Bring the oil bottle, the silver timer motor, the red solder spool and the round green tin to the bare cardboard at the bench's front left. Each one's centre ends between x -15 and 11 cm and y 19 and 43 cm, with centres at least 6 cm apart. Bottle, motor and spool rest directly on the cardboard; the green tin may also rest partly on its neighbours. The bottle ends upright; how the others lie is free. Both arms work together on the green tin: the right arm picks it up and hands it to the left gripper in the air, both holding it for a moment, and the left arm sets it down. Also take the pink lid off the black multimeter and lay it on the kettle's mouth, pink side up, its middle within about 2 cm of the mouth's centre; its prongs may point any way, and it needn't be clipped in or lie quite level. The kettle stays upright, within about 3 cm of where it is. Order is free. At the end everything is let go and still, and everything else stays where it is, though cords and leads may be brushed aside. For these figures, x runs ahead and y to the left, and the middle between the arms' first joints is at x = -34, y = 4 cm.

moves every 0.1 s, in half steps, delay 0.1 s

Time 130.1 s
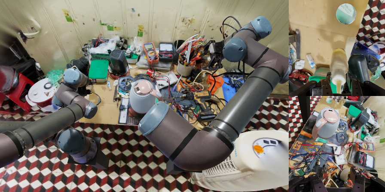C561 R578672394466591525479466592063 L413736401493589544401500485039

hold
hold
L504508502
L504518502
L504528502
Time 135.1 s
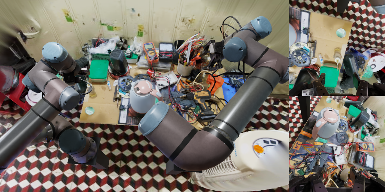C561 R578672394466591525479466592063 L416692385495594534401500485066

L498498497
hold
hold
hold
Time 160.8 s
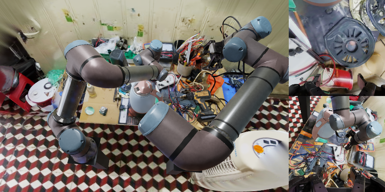C561 R578672394466591525479466592063 L518762443496599511409491541084

L500506500500500500460
hold
L500502500500500500460
L500502500500500500460
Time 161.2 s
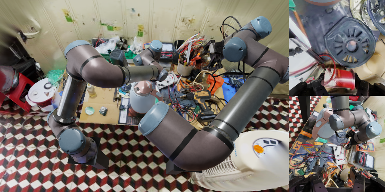C561 R578672394466591525479466592063 L518762444496599511409491541067

L500502500500500500460
L500502500500500500460
L499492498
L497482495
L491474494
L488466491
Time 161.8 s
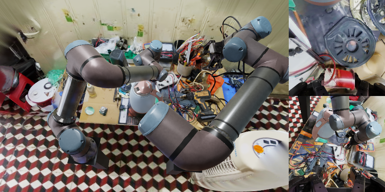C561 R578672394466591525479466592063 L518762443496599511409491541067

L480464491
L474468493
L467474492
L464478494
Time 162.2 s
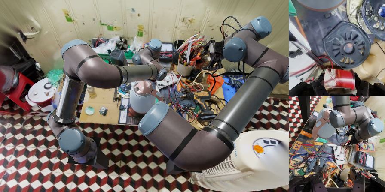C561 R578672394466591525479466592063 L516758442496599511409491541067

L469484496
L472486496
L473486498
L475488497
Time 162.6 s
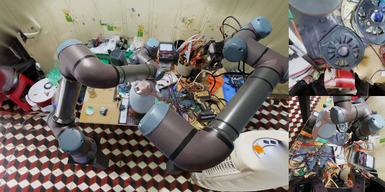C561 R578672394466591525479466592063 L512757441495599511409491541067

L477486498
L477486498
L479486497
L482486497
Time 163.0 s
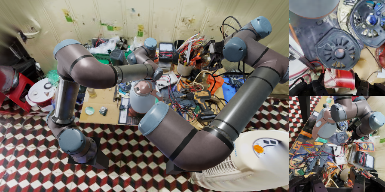C561 R578672394466591525479466592063 L509756441495599511409491541067

L479480497
L477474498
L476468496
L475466494
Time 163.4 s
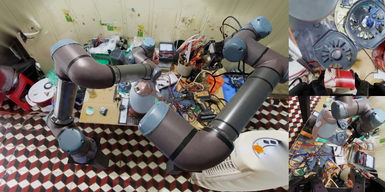C561 R578672394466591525479466592063 L506754441496599511409491541067

L481472496
L486478497
L493486500
L497490499
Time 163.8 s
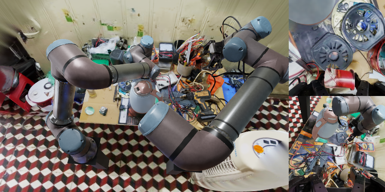C561 R578672394466591525479466592063 L504751440496599511409491541067

L498494501
L500494500
L500496500
hold
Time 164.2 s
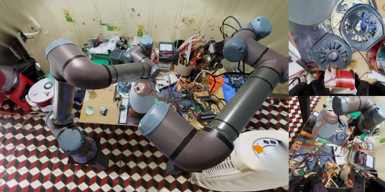C561 R578672394466591525479466592063 L504750440496599511409491541067

hold
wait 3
L495474496
L480406479
L453316451
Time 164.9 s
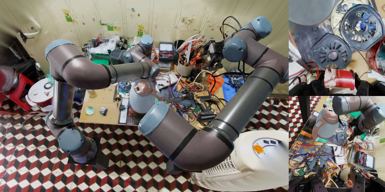C561 R578672394466591525479466592063 L503749440496599511409491541067

L422232419
L430268426
L406244403
L427316425
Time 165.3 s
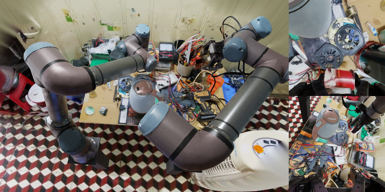C561 R578672394466591525479466592063 L497724433496599511409491541067

L416314414
L424346423
L441388440
L460426459
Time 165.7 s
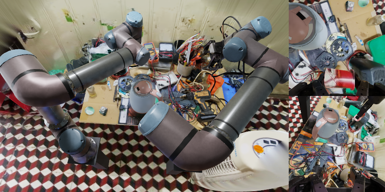C561 R578672394466591525479466592063 L487702423496599511409491541067

L479460478
L489480490
L495490496
L499496498
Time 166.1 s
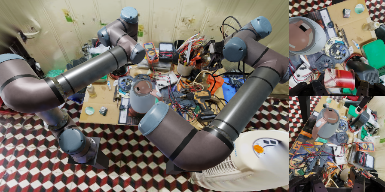C561 R578672394466591525479466592063 L483695419496599511409491541067

hold
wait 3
L496510500500502500490
L481536500500510500490
L457574496498520501490
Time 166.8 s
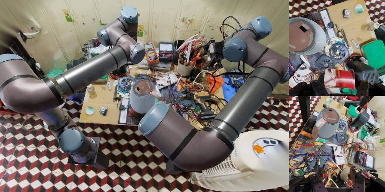C561 R578672394466591525479466592063 L483695419496599511409492542067

L427618489498532501490
L397658475497544499490
L369690459497554499490
L344712439499560498490
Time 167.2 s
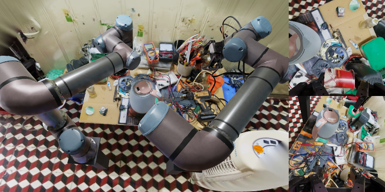C561 R578672394466591525479466592063 L476707418497599511415492552067

L374668444499548498490
L363670427500550500490
L356666413500552500490
L348668396503554501490
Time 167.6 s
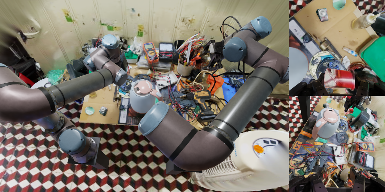C561 R578672394466591525479466592063 L460729412500599511429492570067

L349660389503552501490
L365638393503546501490
L396604412502536499490
L430568437500524500490
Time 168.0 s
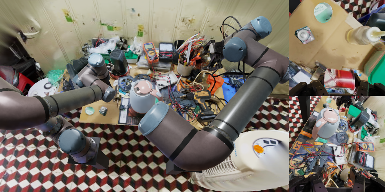C561 R578672394466591525479466592063 L442748400502599512445491583067

L458540463500514500490
L477520479500508500490
L488510489
L494506494
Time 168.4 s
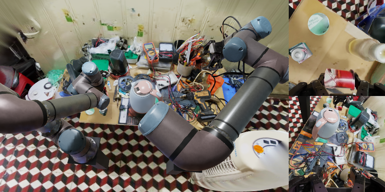C561 R578672394466591525479466592063 L436754394503599512452491587067

L498504497
L499502498
hold
hold
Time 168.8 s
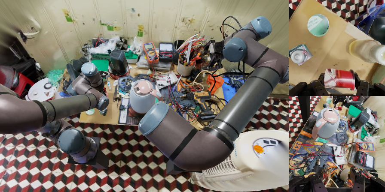C561 R578672394466591525479466592063 L435754393504599512452491588067

L500510500
L500520500
L500530500
L500536500498498501490
L500536500
L500536500
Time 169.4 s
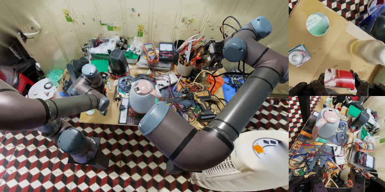C561 R578672394466591525479466592063 L435757393504599512452491587067

L500530500
L500526500
L500518500500500500519
L500512500500500500519
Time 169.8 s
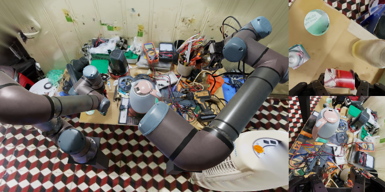C561 R578672394466591525479466592063 L435761393503599511452492587067

L500508500500500500519
L500504500500500500519
L500502500500500500516
hold
